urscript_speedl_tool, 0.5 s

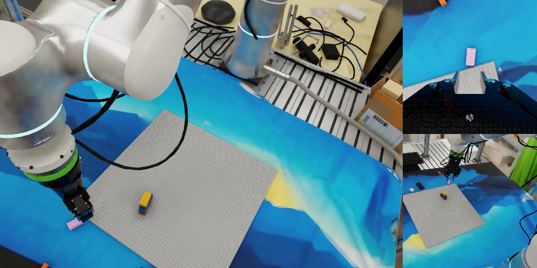R -197 633 258, 0 100 0, -66 0 75, 33. Camera 689, 8 79 60, 99 -10 0

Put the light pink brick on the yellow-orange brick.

speedl(in_tool([0.016, 0.016, 0.008, 0.00, 0.00, 0.06]), a=5)
rq_move(163)
